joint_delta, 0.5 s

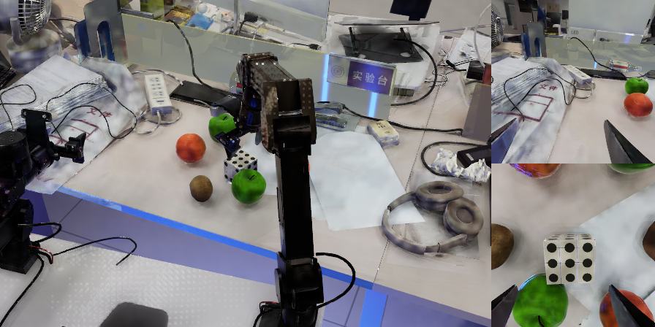R joints 26 116 101 -64 -7 -33, 375 -90 101, 8 19 -98, 87 -49 -2, 88. L joints 2 1 2 -4 3 0, 243 296 166, 100 -2 -9, -2 -100 1, 88. Camera -703 -394 952, 75 21 -62, 27 -96 0

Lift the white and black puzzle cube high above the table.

R512577473583522510500
